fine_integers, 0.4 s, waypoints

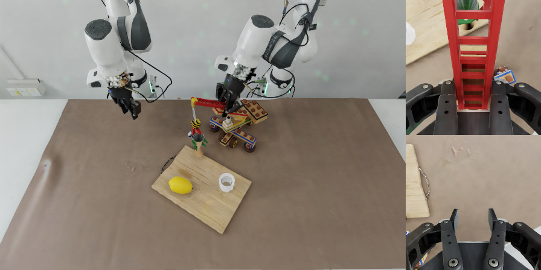R 445 -316 219, -1 0 -100, -60 -80 0, 50. L 442 34 225, 16 -28 -95, -87 -50 -1, 32. Camera 1043 -50 897, -59 1 -81, 1 100 1
44527,-31602,21871,-29800,9941,100,4951,44162,3431,22494,25549,-14800,4247,3227

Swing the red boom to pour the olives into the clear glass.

44527,-31607,21874,-29810,9945,96,4977,44221,4178,21873,26365,-13728,4267,29
